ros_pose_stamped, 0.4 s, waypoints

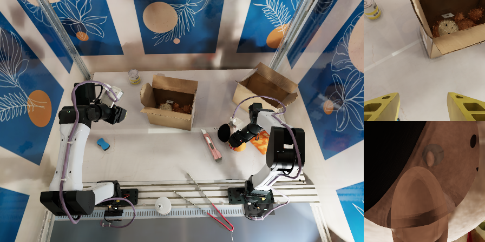R 254 -265 43, -3 38 -92, 58 -75 -33, 57. L 293 253 290, 56 -33 -76, -49 -87 1, 42. Camera -169 -5 998, 50 0 -87, -1 -100 -1
right_pose: {position: {x: 0.2544, y: -0.2647, z: 0.0434}, orientation: {x: -0.933, y: -0.301, z: -0.047, w: 0.190}}
right_gripper: {position: 0.0567}
left_pose: {position: {x: 0.2931, y: 0.2531, z: 0.2901}, orientation: {x: 0.908, y: -0.239, z: 0.333, w: 0.092}}
left_gripper: {position: 0.0422}

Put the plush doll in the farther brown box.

right_pose: {position: {x: 0.2465, y: -0.2715, z: 0.0717}, orientation: {x: -0.932, y: -0.305, z: -0.042, w: 0.191}}
right_gripper: {position: 0.0466}
left_pose: {position: {x: 0.2931, y: 0.2531, z: 0.2900}, orientation: {x: 0.908, y: -0.239, z: 0.332, w: 0.092}}
left_gripper: {position: 0.0424}
